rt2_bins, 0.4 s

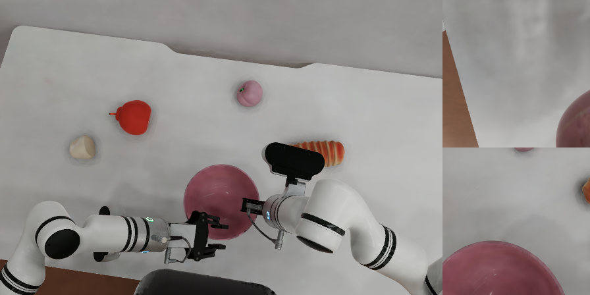R 290 -54 164, 20 23 -95, 1 -97 -23, 4. L 224 13 164, 17 -71 -68, 97 1 23, 32. Camera 105 -11 1062, 31 5 -95, 15 -99 0

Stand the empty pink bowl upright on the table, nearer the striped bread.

0 129 125 128 127 128 127 255 127 135 144 129 128 128 113
